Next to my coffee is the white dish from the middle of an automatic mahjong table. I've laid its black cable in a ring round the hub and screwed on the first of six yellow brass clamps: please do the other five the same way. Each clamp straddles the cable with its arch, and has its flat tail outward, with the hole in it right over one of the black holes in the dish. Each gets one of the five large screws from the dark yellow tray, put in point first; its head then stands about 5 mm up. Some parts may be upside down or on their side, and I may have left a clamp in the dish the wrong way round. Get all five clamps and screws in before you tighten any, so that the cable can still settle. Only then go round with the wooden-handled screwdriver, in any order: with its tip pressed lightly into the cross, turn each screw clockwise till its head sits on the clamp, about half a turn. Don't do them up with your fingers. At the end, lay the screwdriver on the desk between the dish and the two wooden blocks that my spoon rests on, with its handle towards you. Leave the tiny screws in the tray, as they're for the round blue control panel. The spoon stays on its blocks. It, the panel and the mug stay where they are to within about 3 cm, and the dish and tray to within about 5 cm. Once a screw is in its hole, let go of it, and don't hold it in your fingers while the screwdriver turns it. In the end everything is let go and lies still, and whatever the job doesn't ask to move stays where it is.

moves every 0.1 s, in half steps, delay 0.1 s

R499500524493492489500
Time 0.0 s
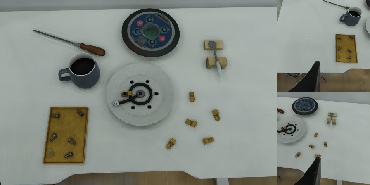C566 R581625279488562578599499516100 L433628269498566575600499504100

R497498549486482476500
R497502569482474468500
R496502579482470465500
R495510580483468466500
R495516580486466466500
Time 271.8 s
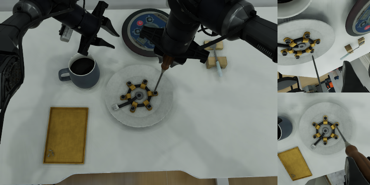C566 R521649337493599508598509483021 L488676368563578503537466586029

R492478481513386490490
R482476471511426496490
R482476471508462499490
R484480472506474499490
R485482478506478499490
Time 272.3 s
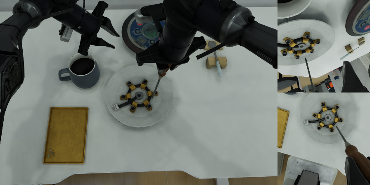C566 R519649332493600507594504535021 L488676368563578503537466586029

R486484479506480499490
R488484483506482499490
R490484487507486501490
R495482493507488501490
R497482500511446499490
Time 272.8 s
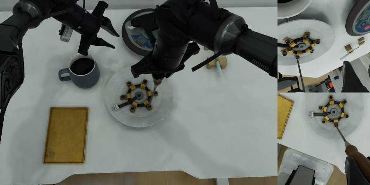C566 R516650328494600505590503543021 L488676368563578503537466586029

R499480504515400494490
R499480504517366491490
R501480506519354489490
R501480506520352491490
R501480506520352491490
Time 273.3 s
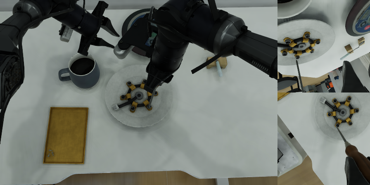C566 R516650328494600505530497595021 L488676368563578503537466586029

R499480507520352491490
R499478507520352491490
R501478506519352489490
R501480506519352489490
R499484504513400493490
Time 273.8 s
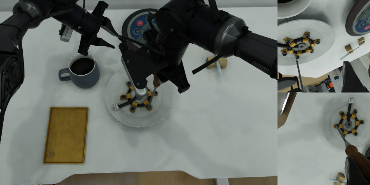C566 R516650328494600505441492580021 L488676368563578503537466586029

R499490504508446496490
R499494504506482499490
R499496504504494501490
R499496504
R500494503
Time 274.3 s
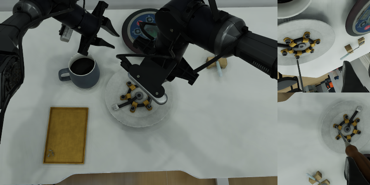C566 R516650329494600506419491557021 L488676368563578503537466586029

R500494503
R502492504
R500494503
R502494501
R502494501
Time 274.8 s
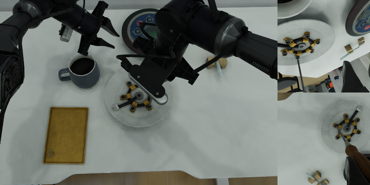C566 R516650329494600506418491556021 L488676368563578503537466586029

R500494500
R499494502
R499494502
R499496502
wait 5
R499500502
hold
R496500502
R496500502
hold
hold
hold
hold
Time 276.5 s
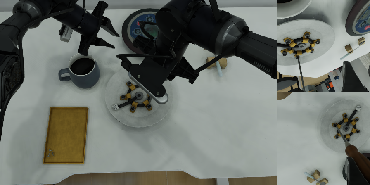C566 R515649329493599507418490556021 L488676368563578503537466586029

hold
hold
R500504500
R500504500
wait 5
R500502500498500499490
R501506498
R501508498
R501510498497500498490
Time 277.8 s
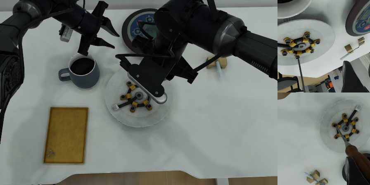C566 R515650329493600507418491556021 L488676368563578503537466586029

R502512497
R502512497
R501508498
R502508497
R502508497
R505508497
R504508495
R502508497
R504506498
R502506497
R502506497
R502506497
R502506497
R502506497
R502504497
R504504498
R504504498
R501504498
R501504498
R501504498
R501504498
R501504498
R501498498
R500492500502500501490
R500488500
R499482502505500504490
R499482502
R499484502
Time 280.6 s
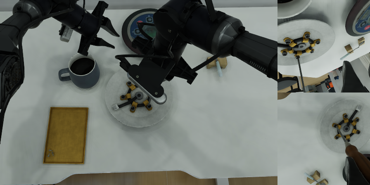C566 R515651329494600507418491556021 L488676368563578503537466586029

R499486502
R499488502502500501490
R500490500
R500490500
R500490500
R500490500
R502490501
R500492500
R500492500
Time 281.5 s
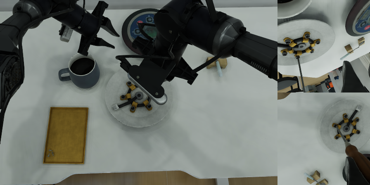C566 R516651329494600507418491556021 L488676368563578503537466586029

R499490502
R498488503
R498488503
R498490503
R498490503
R498492503
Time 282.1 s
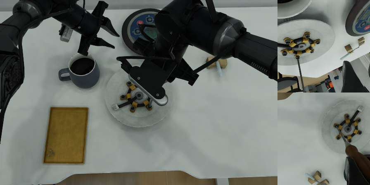C566 R516651329494600506418492556021 L488676368563578503537466586029

R498494503
R498496503
R498498503
R498498503
R498498503
R498498503
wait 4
R500504500498500499490
R500506500
R501510498
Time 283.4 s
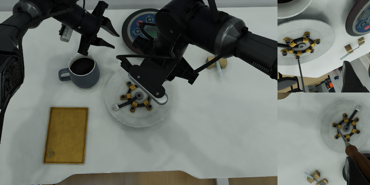C566 R515650329493600507418490556021 L488676368563578503537466586029

R502514497495500496490
R501514498
R502514497
R502512497
R504510495
R504510495
R504510495
R501510496
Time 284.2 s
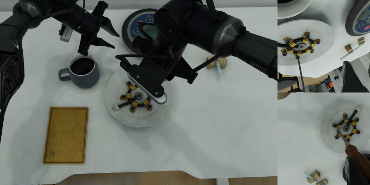C566 R515651329494600507418491556021 L488676368563578503537466586029

R501508496
R502506497
R502506497
R502506497
R502506497
R502504497
R504504498
R502504497
R502504497
R501504498
R501504498
R501504498
R502504497
R502502497
R502502497
R504502498
R502502497
R501502498
R501494498502500501490
R500482500505500504490
R500484500
R500486500
R498484503
R499486502503500502490
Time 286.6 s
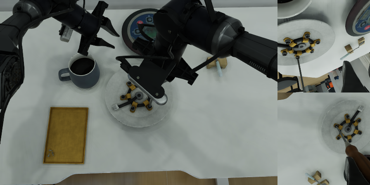C566 R516651329495600506417492556021 L488676368563578503537466586029

R499488502
R502490501
R502490501
R500490500
R500488500
R500488500
R502488501
R502488501
R500490500
R499490502
R498492503
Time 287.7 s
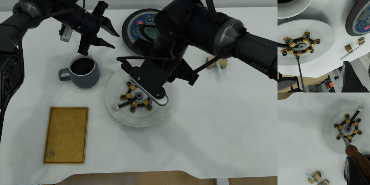C566 R516651329494600506417492556021 L488676368563578503537466586029

R498494503
R498494503
R498494503
R498496503
R498496503
R498496503
R498498503
R498498503
R496498505
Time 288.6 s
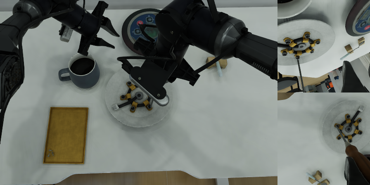C566 R516651328494600506417492556021 L488676368563578503537466586029

R496498505
R496498505
R498498503
R498498503
hold
hold
R498498503
R498498503
R498498503
R498498503
R498498503
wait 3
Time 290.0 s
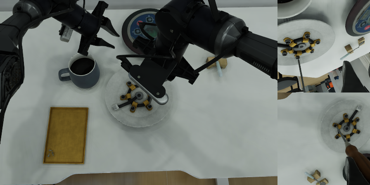C566 R516650329494600507418491556021 L488676368563578503537466586029

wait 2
R500504500
R500508500
R500510500
R501512498497500498490
R502514497
R502514497
R500508497
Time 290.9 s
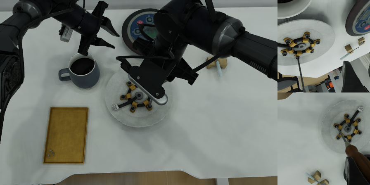C566 R516651329495600506417492556021 L488676368563578503537466586029

R500506497
R501506498
R501506498
R501506498
R502506497
R502504497
R502504497
R502504497
R502504497
R501504498
R501504498
R501502498
hold
R501504498
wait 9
R501506498496544502490
R501506498493588505490
R501504498491622508490
R501504498489634507490
R501506498489636507490
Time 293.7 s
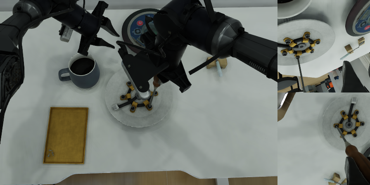C566 R516652329495600506459492591021 L488676368563578503537466586029

R500506500491638508490
R499504502491638508490
R500504500491636508490
R500504500489636507490
R500504500490636510490
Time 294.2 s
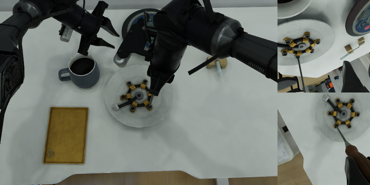C566 R516652329495600506542496591021 L488676368563578503537466586029

R500504500490638510490
R500504500488638508490
R500504500488638508490
R498504499488636508490
R498504499488638508490
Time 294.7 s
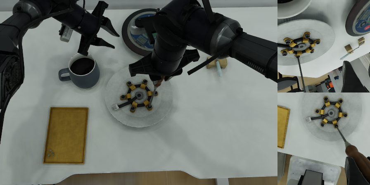C566 R516653328495600506599504510021 L488676368563578503537466586029

R498504499488638508490
R498504499488638508490
R497504500490638510490
R497506500490638510490
R497506500490638510490
